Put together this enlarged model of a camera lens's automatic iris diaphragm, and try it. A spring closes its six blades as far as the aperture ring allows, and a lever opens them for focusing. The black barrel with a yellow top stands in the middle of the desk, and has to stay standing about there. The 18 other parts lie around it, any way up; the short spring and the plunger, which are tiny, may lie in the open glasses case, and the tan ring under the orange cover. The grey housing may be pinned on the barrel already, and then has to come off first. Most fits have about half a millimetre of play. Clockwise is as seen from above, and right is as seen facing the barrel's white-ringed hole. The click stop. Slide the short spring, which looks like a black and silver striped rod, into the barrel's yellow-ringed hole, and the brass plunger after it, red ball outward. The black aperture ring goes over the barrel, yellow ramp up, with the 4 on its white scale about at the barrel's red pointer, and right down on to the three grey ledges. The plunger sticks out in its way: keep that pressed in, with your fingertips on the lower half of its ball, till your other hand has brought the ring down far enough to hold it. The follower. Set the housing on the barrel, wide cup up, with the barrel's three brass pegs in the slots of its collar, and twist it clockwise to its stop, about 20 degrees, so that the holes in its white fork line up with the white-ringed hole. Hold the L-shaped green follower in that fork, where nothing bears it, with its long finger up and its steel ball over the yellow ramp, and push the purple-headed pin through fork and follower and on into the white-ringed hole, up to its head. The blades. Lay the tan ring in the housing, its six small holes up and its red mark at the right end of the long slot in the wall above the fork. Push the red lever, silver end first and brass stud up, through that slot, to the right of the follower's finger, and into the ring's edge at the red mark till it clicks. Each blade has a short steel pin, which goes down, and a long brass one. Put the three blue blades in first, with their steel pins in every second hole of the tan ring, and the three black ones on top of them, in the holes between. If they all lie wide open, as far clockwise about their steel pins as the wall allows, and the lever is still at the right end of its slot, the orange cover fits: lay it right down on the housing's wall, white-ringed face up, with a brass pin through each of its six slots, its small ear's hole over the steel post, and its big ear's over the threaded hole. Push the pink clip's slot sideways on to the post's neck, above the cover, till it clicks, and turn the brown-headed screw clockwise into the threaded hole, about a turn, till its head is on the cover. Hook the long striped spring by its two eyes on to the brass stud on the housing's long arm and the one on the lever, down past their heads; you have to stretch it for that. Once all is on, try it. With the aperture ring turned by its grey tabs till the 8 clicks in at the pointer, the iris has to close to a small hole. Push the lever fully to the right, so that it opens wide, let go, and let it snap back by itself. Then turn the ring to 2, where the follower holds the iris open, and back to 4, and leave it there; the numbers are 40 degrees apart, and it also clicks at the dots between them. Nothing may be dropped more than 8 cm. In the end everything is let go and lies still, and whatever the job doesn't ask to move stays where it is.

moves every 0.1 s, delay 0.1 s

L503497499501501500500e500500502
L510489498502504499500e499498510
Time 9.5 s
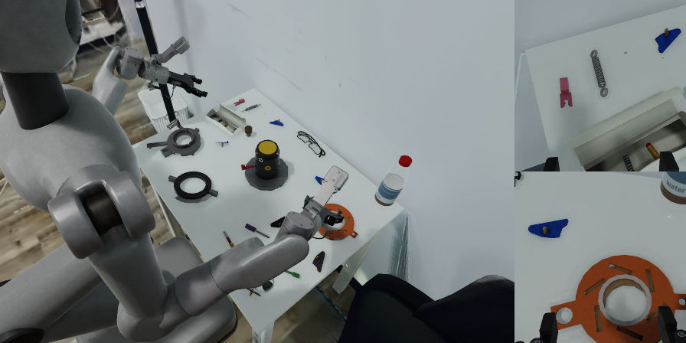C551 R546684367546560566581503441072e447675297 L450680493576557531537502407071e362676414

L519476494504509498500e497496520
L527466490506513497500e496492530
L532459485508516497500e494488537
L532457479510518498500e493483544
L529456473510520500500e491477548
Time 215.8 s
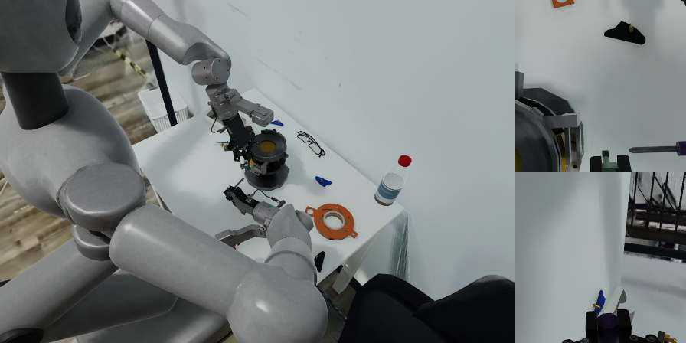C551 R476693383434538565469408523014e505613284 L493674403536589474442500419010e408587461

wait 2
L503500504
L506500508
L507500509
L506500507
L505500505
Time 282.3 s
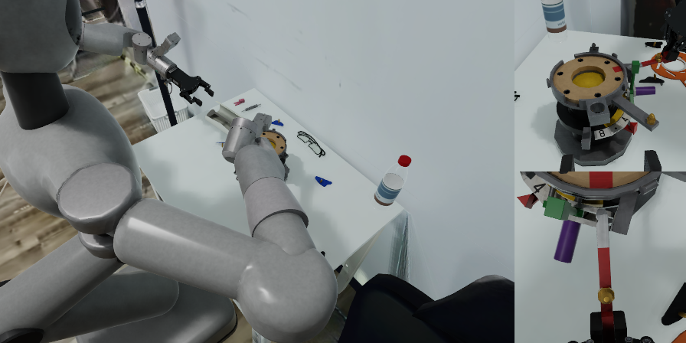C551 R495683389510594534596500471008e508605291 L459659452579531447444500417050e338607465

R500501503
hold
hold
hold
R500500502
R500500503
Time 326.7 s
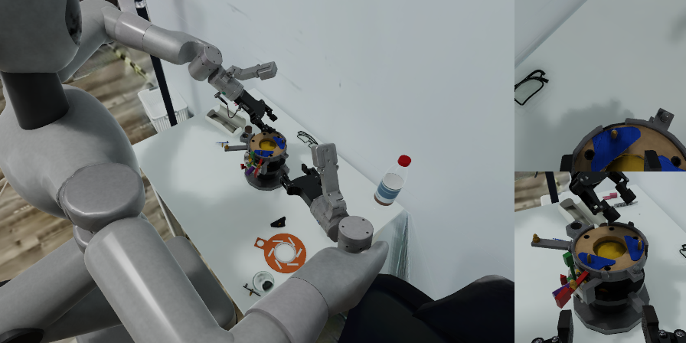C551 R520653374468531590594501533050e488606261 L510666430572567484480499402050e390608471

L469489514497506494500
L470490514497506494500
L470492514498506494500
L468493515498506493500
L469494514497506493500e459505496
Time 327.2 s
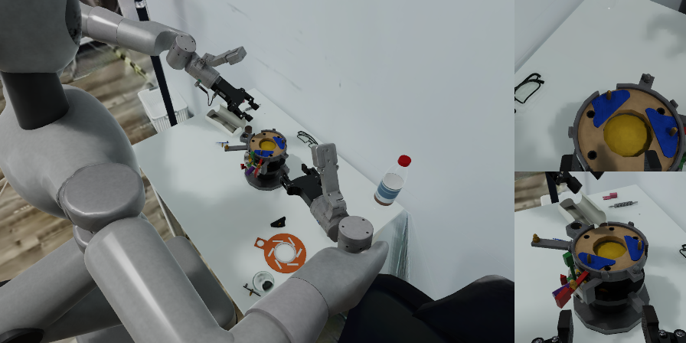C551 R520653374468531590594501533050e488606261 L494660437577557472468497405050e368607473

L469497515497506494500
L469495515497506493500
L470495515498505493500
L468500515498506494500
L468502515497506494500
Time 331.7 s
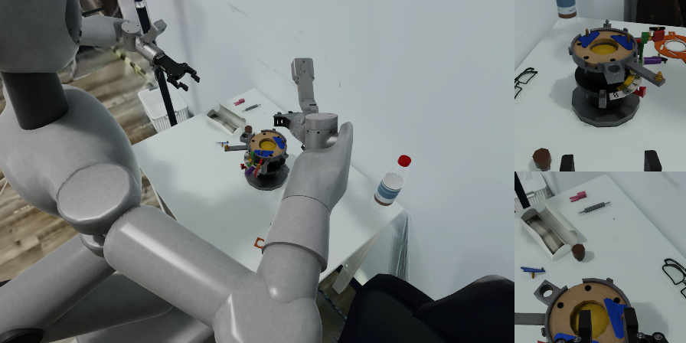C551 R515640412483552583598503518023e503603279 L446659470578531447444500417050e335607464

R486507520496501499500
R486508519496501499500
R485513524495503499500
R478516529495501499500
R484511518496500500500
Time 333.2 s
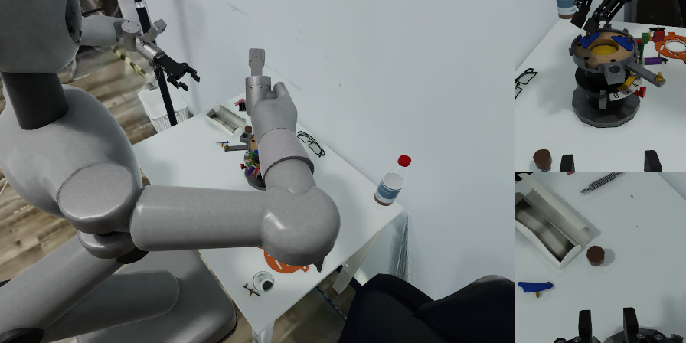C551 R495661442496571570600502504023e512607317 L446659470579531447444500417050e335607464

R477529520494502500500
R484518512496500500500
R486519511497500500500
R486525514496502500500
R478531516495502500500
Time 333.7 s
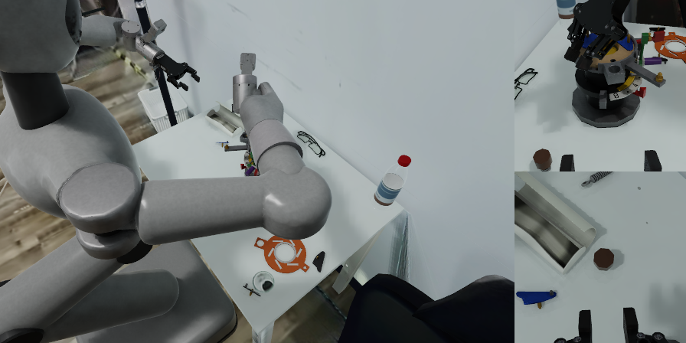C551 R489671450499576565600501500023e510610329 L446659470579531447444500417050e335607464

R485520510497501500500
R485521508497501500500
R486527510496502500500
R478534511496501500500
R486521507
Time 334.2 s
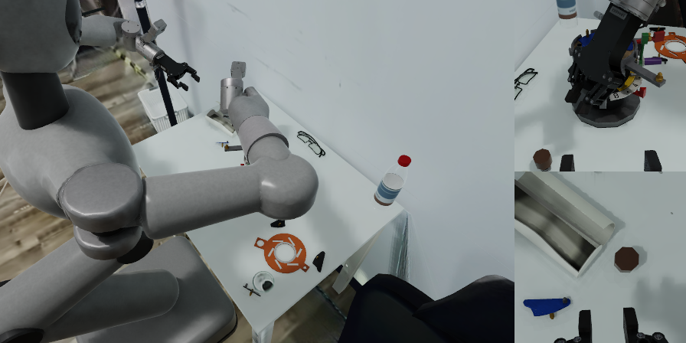C551 R482684456502580560600500497023e506616340 L446659470579531447444500417050e335607464

R486523503497500500500
R487529504497501500500
R482533503497501500500
R487523502
R489519500
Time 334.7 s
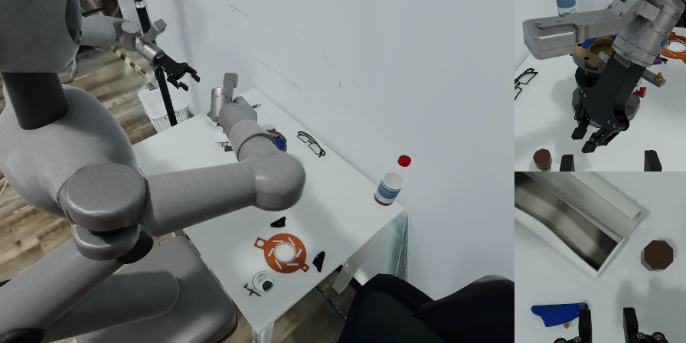C551 R475696458503582557600499495023e501622347 L446659470579531447444500417050e335607464

R492519498
R492519497
R493516498499501500500
R494512498
R494510498
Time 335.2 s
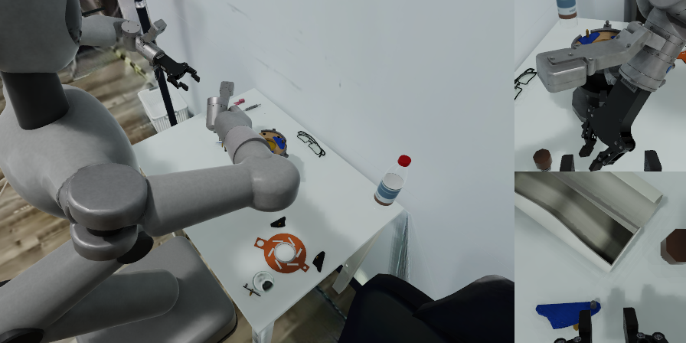C551 R472703458504582557600499494023e499626349 L446659470579531447444500417050e335607464

R496509499
R496509499
R496508499
R496508499
R497507499
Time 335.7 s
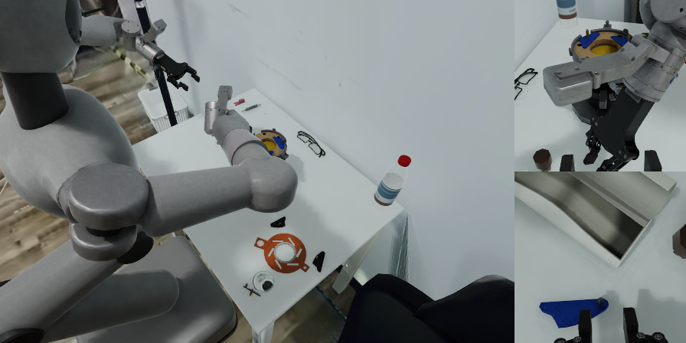C551 R471707457504582557600499494023e498628349 L446659470579531446444500417050e335607464

R498505499
R498502499
R498502500
R498502500
R498501500
R498501499
R498501499
R498501500
R498502500
R498502500
R498502499
R499501499
R499501499
R498509504498500500495
R498516508498500500495
R496514507
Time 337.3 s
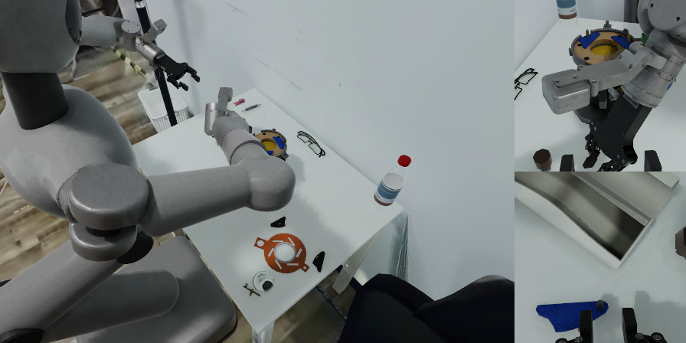C551 R471710458505583556600499493020e497629351 L446659470579531446444500417050e335607464

R497512505
R498511506
R497511505
R497509503
R497506502
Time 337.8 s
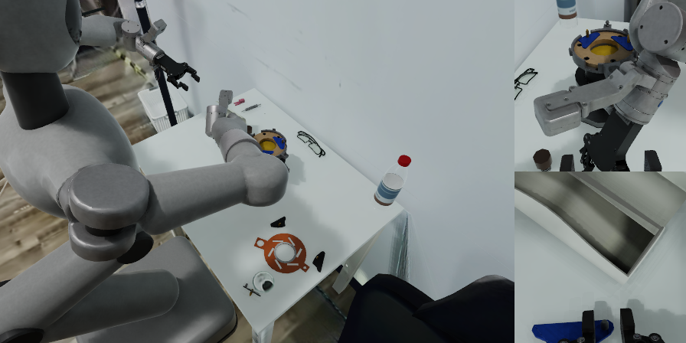C551 R470715461504583555600499494018e494631354 L446659470579531446444500417050e335607464

R498505502499499501493
R498506503499499501493
R499507503499500500495e494509501
R497505502e495510499
R496504500
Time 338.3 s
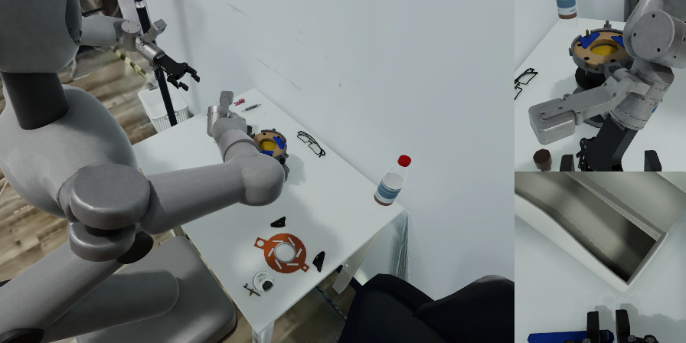C551 R471717463504584555600499494012e492632355 L446659470579531446444500417050e335607464

R498503501
R498502501
R497501500
R497501500
R498501500
R498501500
R498501500
R498501500
R498501500
R498501500
hold
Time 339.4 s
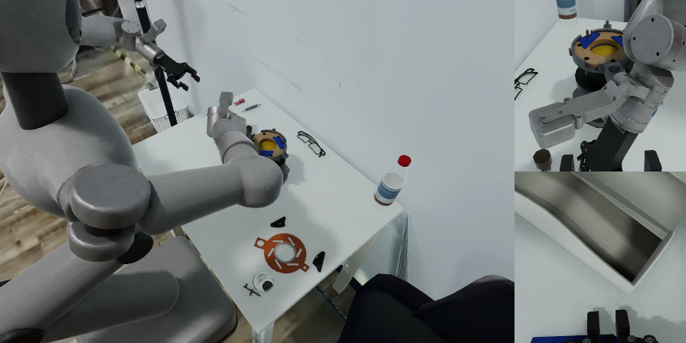C551 R470718463504584554600500494012e491634355 L446659470579531446444500417050e335607464

hold
hold
R501499501
R501498501
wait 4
R500499501500500500489
R500500500500500500489
hold
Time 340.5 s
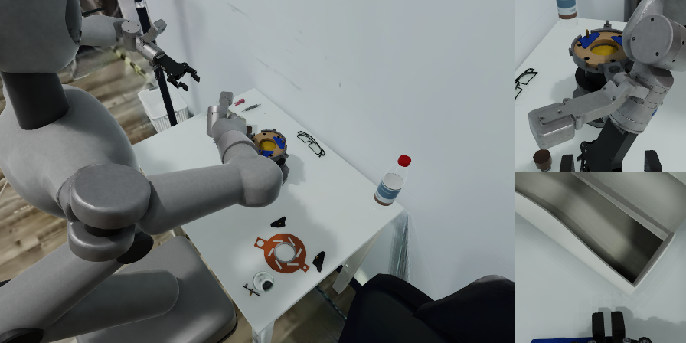C551 R470718463503584554600500494005e491633356 L446659470579531446444500417050e335607464

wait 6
R501489500
R501479500
R502463501502501500496
R502453499503501501496
R503447493506503506496
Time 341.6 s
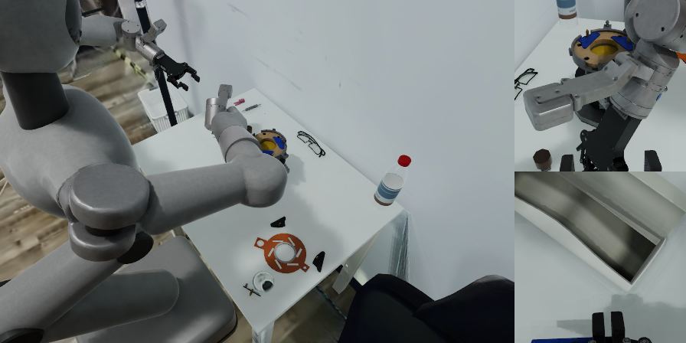C551 R469708463503584555600501493005e495630353 L446659470579531446444500417050e335607464

R506446487510505510496
R508454483511506512496
R508461481511507513496
R506468479512507513496
R505473478512507514496
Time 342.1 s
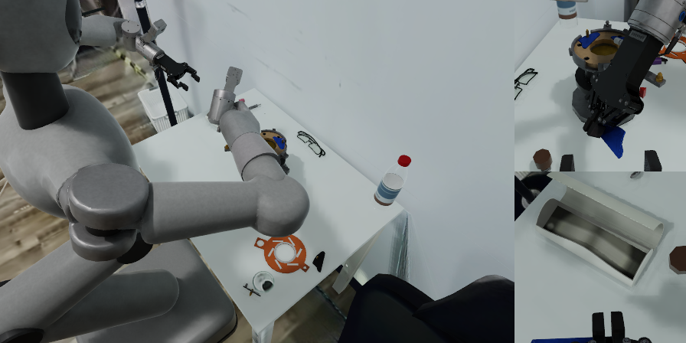C551 R471683456493571570597522487005e504628336 L446659470579531446444500417050e335607464

R504476478511507514496
R505477479511507514496
R504480479511506514496
R505482478510507514496
R504484478510507514496
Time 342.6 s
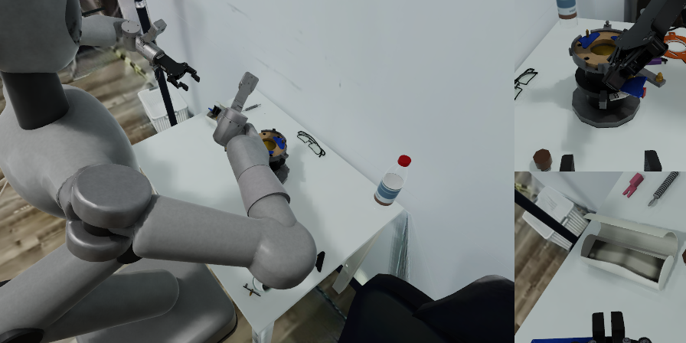C551 R472669447487551585586549484005e507631314 L446659470579531446444500417050e335607464

R504484479511506514496
R504487478511507514496
R504487478511507514496
R502489478510506514496
R504490479510507514496
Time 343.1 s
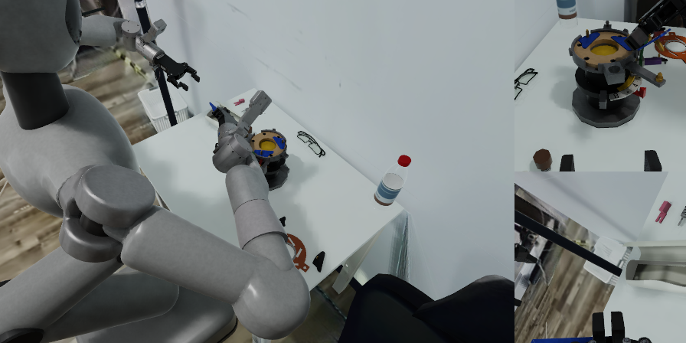C551 R474658437487527595568572488005e503634296 L446659470579531446444500417050e335607464

R503492479511507514496
R503494478511506514496
R503496478510506514496
R503497479510507514496
R502499479510506514496
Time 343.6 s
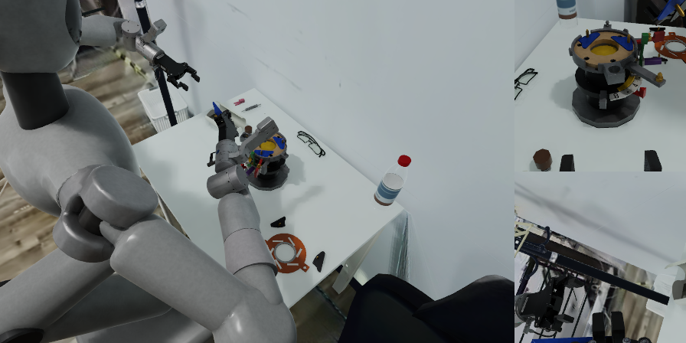C551 R476652427495503600547588499005e497636284 L446659470579531446444500417050e335607464

R502501479510506514496
R503506480510507514496
R501510480511506515496
R500518486507504511496
R499522492502502506496
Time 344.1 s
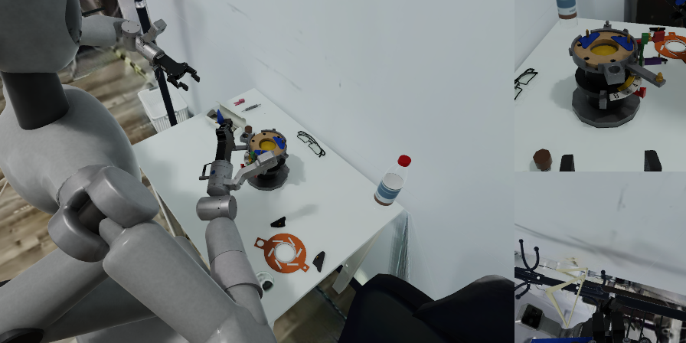C551 R478652417508482598526595515005e491640278 L446659470579531446444500417050e335607464

R499518495501501504496
R499514497501501503496
R499511498501501502496
R499509498501501502496
R499509498501501502496
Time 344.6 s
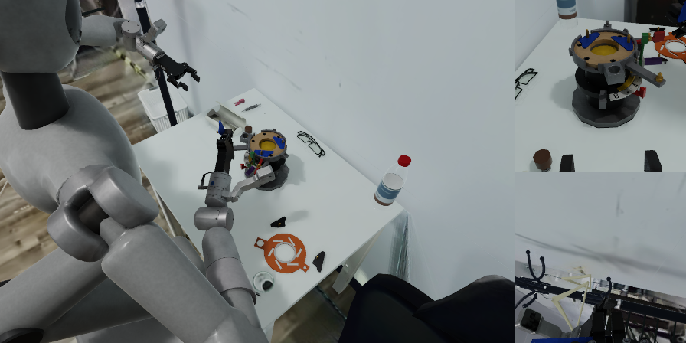C551 R478658415511480597521596518005e489643277 L446659470579531446444500417050e335607464

R499509498501500502496
R499509498501500502496
R499508498
R498506499
R499503500
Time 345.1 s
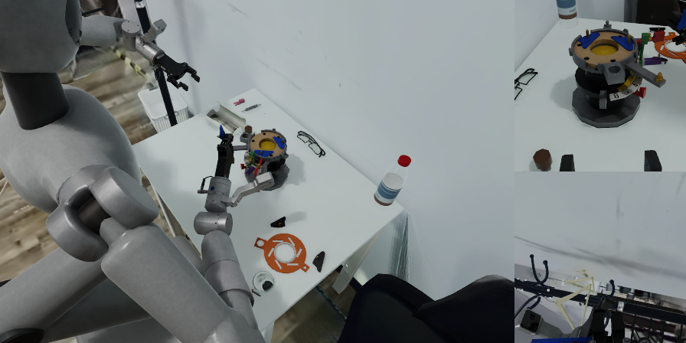C551 R478662414513478597519596519005e488645278 L446659470579531446444500417050e335607464

R499501500
hold
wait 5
L504501488493498500472
L508501476486495500472
L507506470484494501483
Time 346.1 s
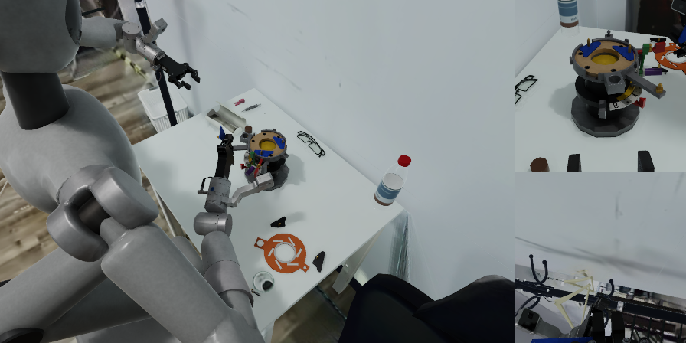C551 R478662413513478597519596519005e488645278 L448658467580527447446495416033e335608464

L506506470484494500500
L506506469483495500500
L506507469483495501500
L507506469483494501500
L508505469483495500500
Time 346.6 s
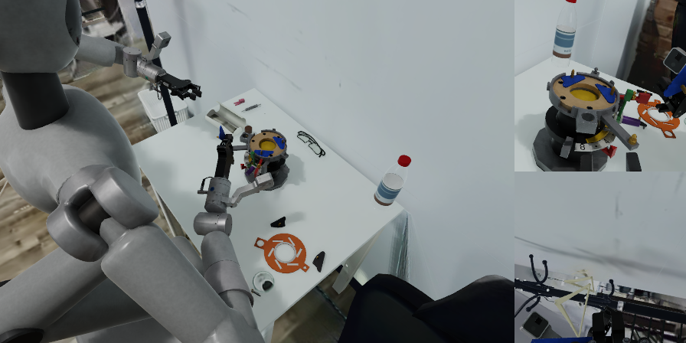C551 R478662413513478597519596519005e488645278 L452659453586511451456470416023e334609463

L508506468483495500500
L508506468483495501500
L507506468483495501500
L507505469483495501500
L507506468483495501500
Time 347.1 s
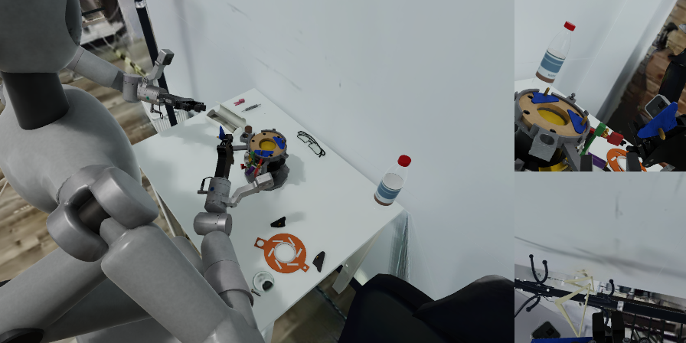C551 R478662414513478597519596519005e488645278 L457660438591496460464446424023e337612464

L507505468483495500500
L507506467482495500500
L508506468482495501500
L504505479490497501500
L503504482491498501500
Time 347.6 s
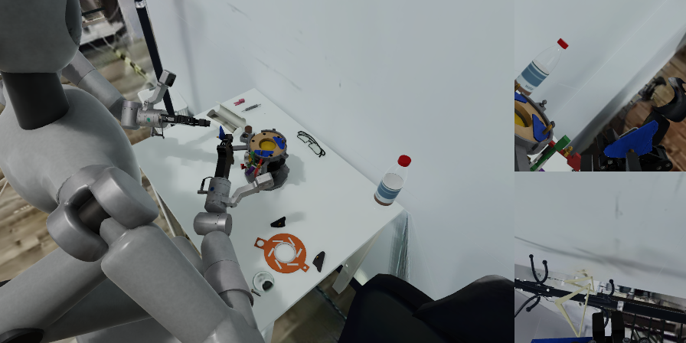C551 R478662414513478597519596519005e488645278 L462661424595485472471426439023e345620467

L504504482489496501500
L504504479489497500500
L501504487494499500500
L501503489495499501500e502511497
L502502490495498501500e502512497
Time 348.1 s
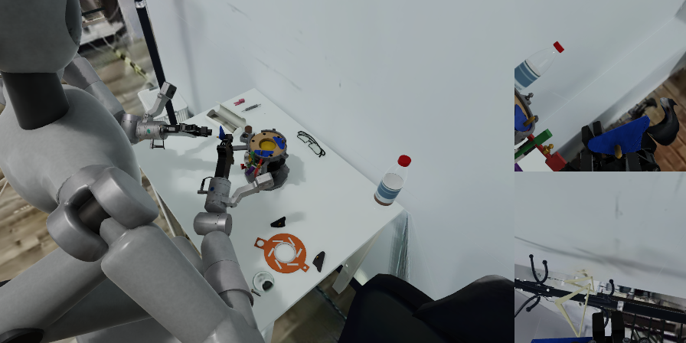C551 R478662414513478597519596519005e488645278 L464662417596482479474418449023e350626467

L503500490495498500500
L503500492496499499500
L502500493496499499500
L502500494496499500500
L502500494496499500500
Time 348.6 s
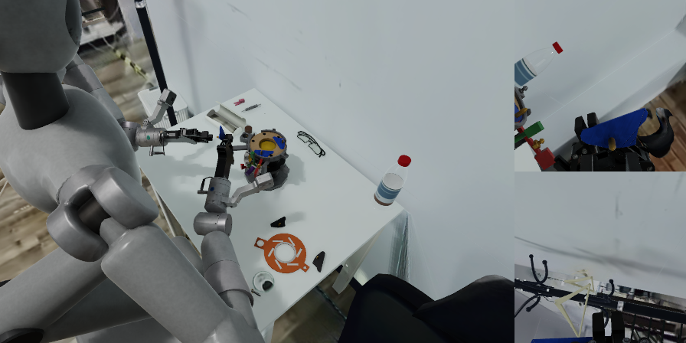C551 R478662414513478597519596519005e488645278 L465662413597481483475414455023e352631466

L502500494496499500500
L502500496
L501499498
hold
hold
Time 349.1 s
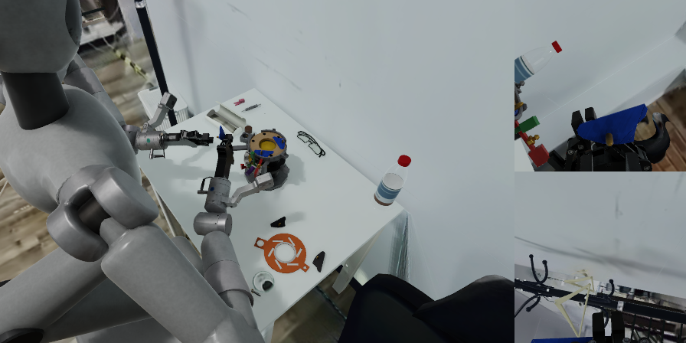C551 R478662414513478597519596519005e488645278 L465662411597480485476412458023e354633465

hold
L507497500500500499494
L513495500500500499494
L514496500
L511496500
L507498500
L506498500
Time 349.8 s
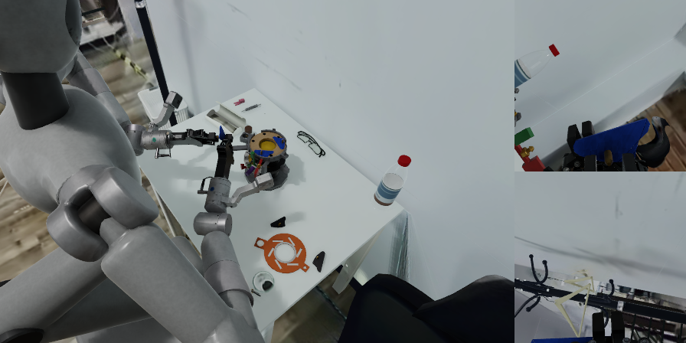C551 R478662414513478597519596519005e488645278 L470661411597480485475412459018e357634466

L506499500
L507498500
L507499500
L506499500e499504498
L504499501499500500494e498504498
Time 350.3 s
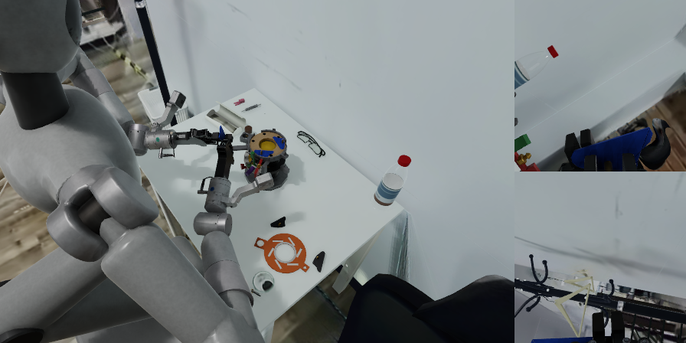C551 R478662414513478597519596519005e488645278 L473660410597480485475413459018e359635466

L503500501499500500494
hold
hold
hold
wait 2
L500500500500500500488
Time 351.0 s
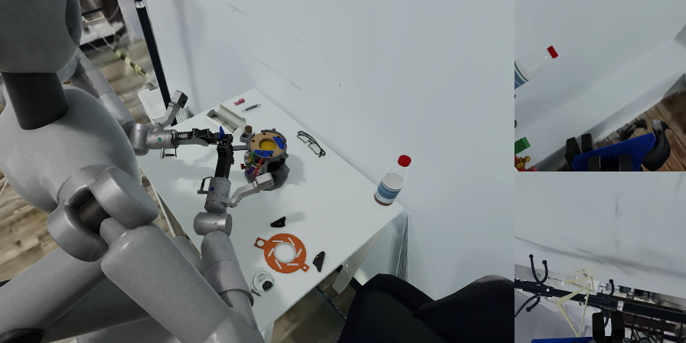C551 R478662413513478597519596519005e488645278 L474660410597480485475412459013e359636465

L500500500500500500488
hold
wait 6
R500500500500500501514
R500500500500500501508
R500500500500500500505
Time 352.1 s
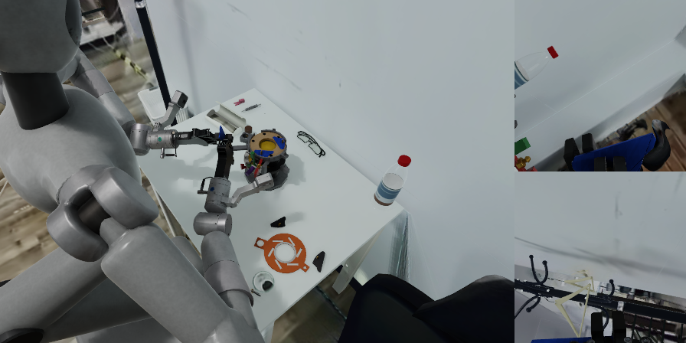C551 R478662413513479597518596519010e488645278 L474660410597480485475412459005e359636465

hold
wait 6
R499501494
R498503489
R499504491
R499503492
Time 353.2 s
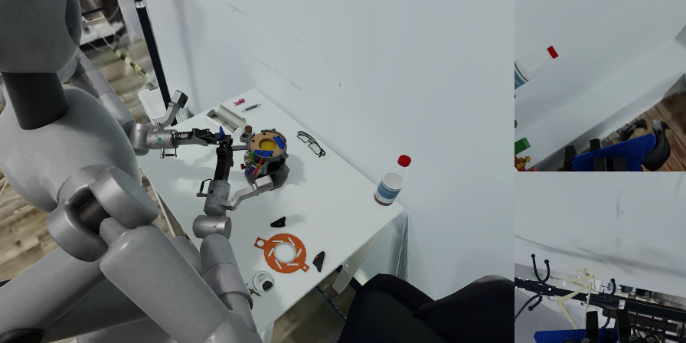C551 R478663411513478597518596519013e487644276 L474660410597480485475412459005e359636465

R499502491
R499503490
R499503491
R499503492
R499503493
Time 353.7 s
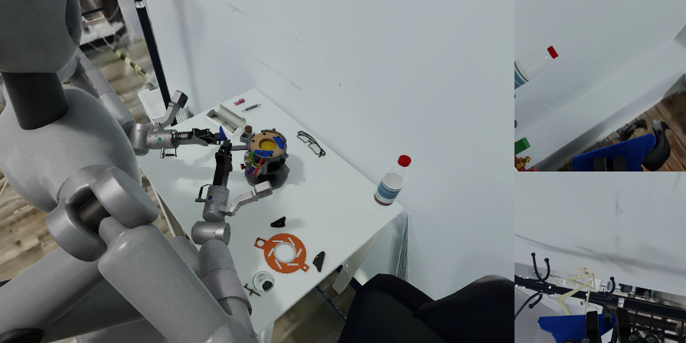C551 R477663407513478597518596519013e487642274 L474660410597480485475412459005e359636465

R499502493
R500502494
R500502497
R500501499
hold
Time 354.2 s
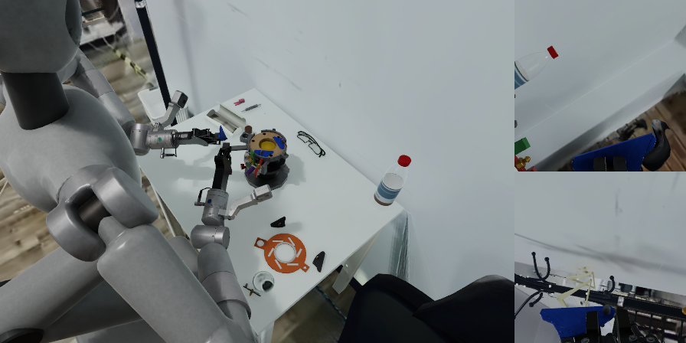C551 R477664405513478597518596519013e487641272 L474660410597480485475412459005e359636465

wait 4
R505500491499499495537
R510500482498497489537
R516498482497496485525
R520496487496496483508
R522493489497495482500 L504502503506504503496
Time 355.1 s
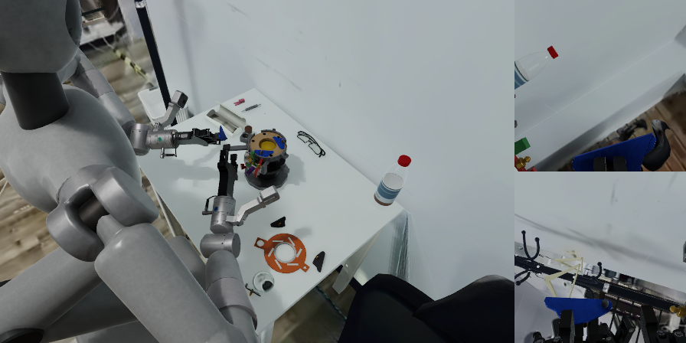C551 R480664399504480598532593517048e488633268 L474660410597480485475412459005e359635466

R523493489497495482500 L507504505512508506496
R523493488497496482500 L508505509515509508496
R523493488497496482500 L508505509514509508496
R522493489497495482500 L509504509514509507496
R522493489497495482500 L509506510515509507496
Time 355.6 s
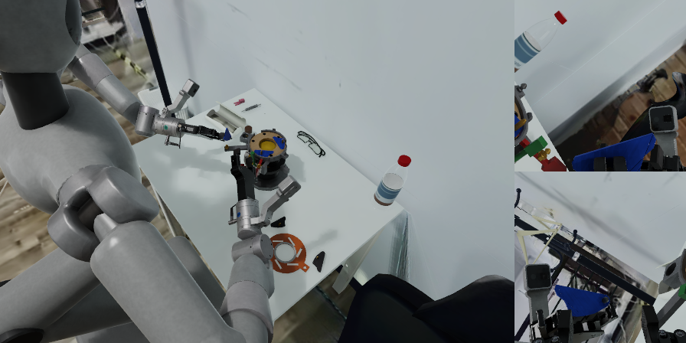C551 R489661393489488599558580516050e489622264 L478662412594496467477420445005e357626469

R523493489497495482500 L508506510515509507496
R523493489497496482500 L508505510514509507496
R523492489498496482500 L509504510514509508496
R522492488497495482500 L510503511515509507496
R522492488497495482500 L511501511515509506496
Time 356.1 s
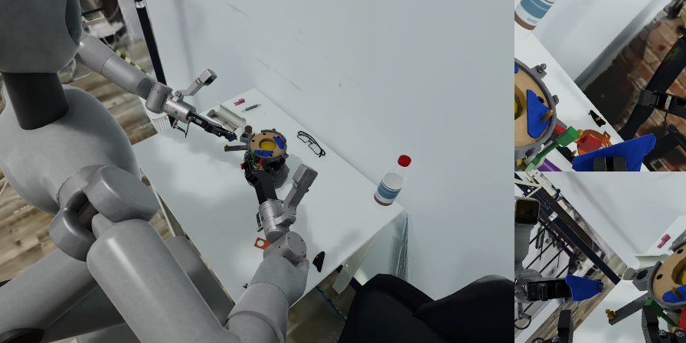C551 R498659387477499597578560519050e489614262 L481666415585520451476432430005e359618471

R522491489498496482500 L511502510514509506496
R522492489497496482500 L511501509514509506496e514493503
R522492489497495483500 L511501509515509506496e516493503
R523492489497495483500 L512501509514509506496
R522492489497496482500 L512501509514509507496
